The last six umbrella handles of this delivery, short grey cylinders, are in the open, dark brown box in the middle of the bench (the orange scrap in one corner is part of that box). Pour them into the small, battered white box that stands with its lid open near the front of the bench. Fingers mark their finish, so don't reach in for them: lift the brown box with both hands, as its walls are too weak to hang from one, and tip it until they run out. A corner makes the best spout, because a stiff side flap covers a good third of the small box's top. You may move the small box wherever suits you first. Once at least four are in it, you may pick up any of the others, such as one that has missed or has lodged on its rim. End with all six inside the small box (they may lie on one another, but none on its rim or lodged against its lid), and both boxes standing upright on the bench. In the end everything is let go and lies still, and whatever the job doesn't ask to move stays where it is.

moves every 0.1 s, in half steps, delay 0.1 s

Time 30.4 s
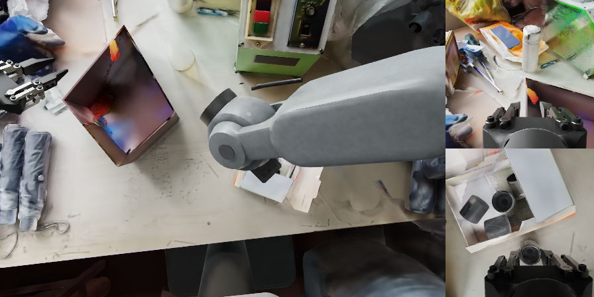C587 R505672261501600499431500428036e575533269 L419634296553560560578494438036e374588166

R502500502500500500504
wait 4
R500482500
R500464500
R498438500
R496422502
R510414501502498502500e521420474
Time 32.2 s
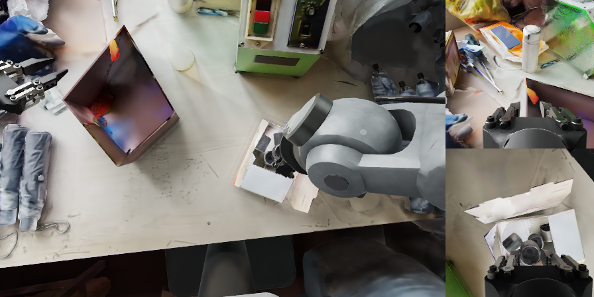C587 R533653256501600501447501415036e599512253 L419634296553560560578494438036e374588166

R521558488e472510521
R505556492e444500537
R509548495
R503538494
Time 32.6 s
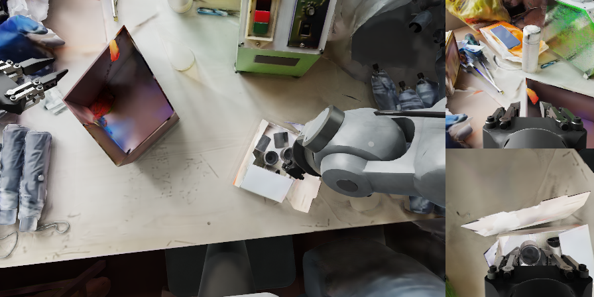C587 R537663254500600500448500415036e597514255 L419634296553560560578494438036e374588166

R503534494e464508523
R500526496e462500521
R502522496
R501512494500498498514
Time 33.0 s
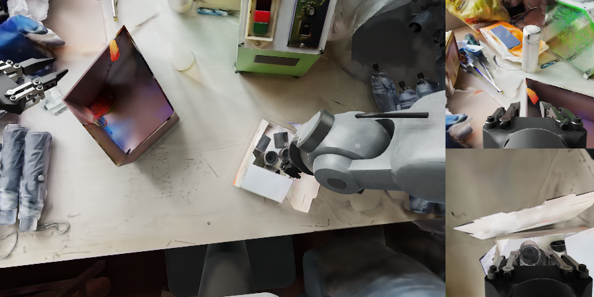C587 R537669254501600500448501415036e592516258 L419634296553560560578494438036e374588166

R500506496500500500511
R498502496500500500508
R498502496
R498500496
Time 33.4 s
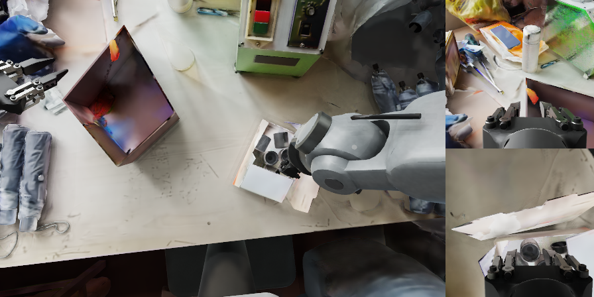C587 R537670254501600501448501415046e591516259 L419634296553560560578494438036e374588166

R498500496
R498480496
R498458498
R498436504e497432472
R497424506e494418461
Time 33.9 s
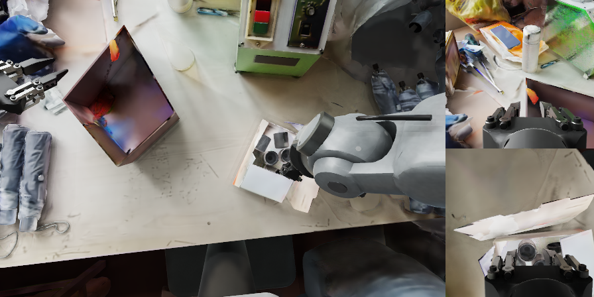C587 R537665253501600499448500415046e592513257 L419634296553560560578494438036e374588166

R502428522489498505500
R503438534477498510500
R506456563475504512500e498466480
R506470561473504514500e474480502
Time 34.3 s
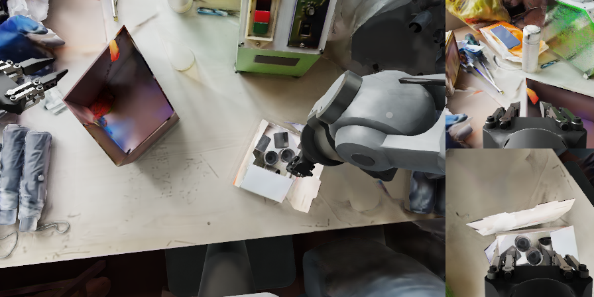C587 R537652254496599486450486415046e593502251 L419634296553560560578494438036e374588166

R516480562471502509500
R515482558469502509500
R509486555469502511500e444522539
R507486553469502513500e425526547
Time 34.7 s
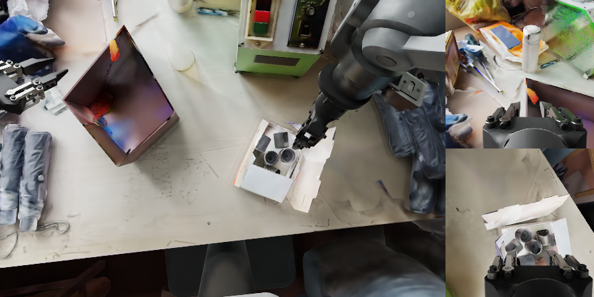C587 R537646263486592463451461422046e589503253 L419634296553560560578494438036e374588166

R515496538484498502500
R512506521
hold
hold
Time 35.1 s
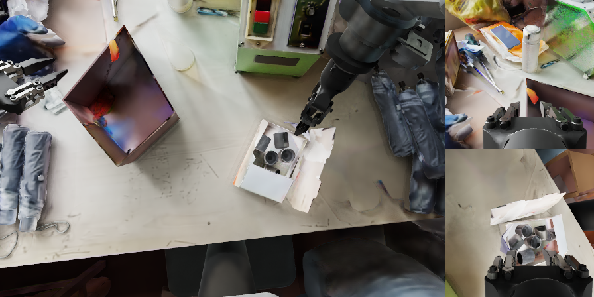C587 R538645269483587454453451426046e580505258 L419634296553560560578494438036e374588166

hold
hold
hold
hold
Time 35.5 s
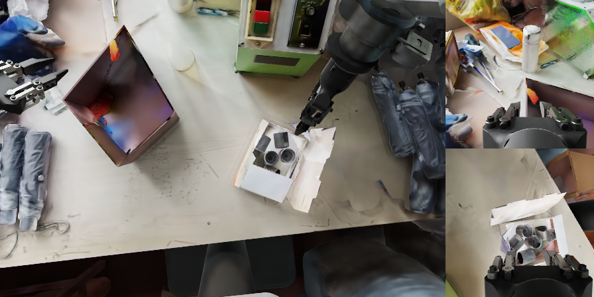C587 R538645269483587454453452426046e580505258 L419634296553560560578494438036e374588166

hold
hold
hold
hold
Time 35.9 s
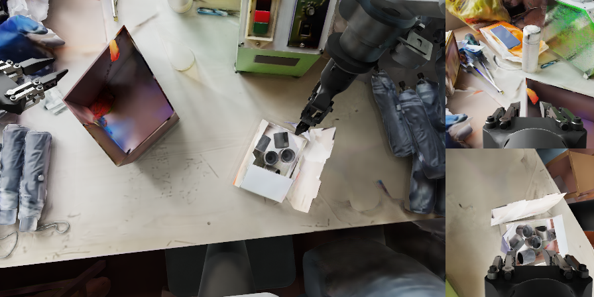C587 R538645269483587454453452426046e580505258 L419634296553560560578494438036e374588166

hold
hold
hold
hold
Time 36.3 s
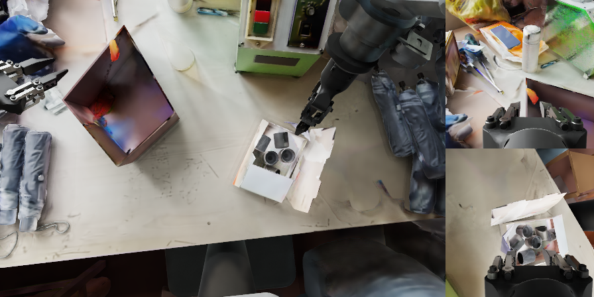C587 R538645269483587454453452426046e580505258 L419634296553560560578494438036e374588166

done
